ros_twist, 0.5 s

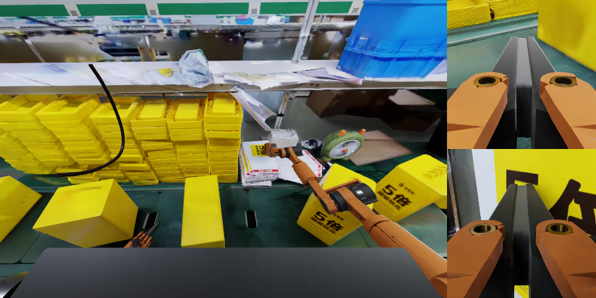R 827 -285 164, 77 1 -64, -64 -2 -77, 0. L 326 352 95, 88 -43 -21, -44 -90 -1, 0. Base. Camera 54 0 921, 71 1 -70, 0 -100 -1

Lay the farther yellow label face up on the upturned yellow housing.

right_twist: {linear: {x: 0.007, y: 0.001, z: 0.005}, angular: {x: 0.00, y: -0.01, z: -0.01}}
right_gripper: {position: 0.000}
left_twist: {linear: {x: 0.000, y: 0.000, z: 0.000}, angular: {x: 0.00, y: 0.00, z: 0.00}}
left_gripper: {position: 0.000}
cmd_vel: {linear: {x: 0.000, y: 0.000}, angular: {z: 0.000}}
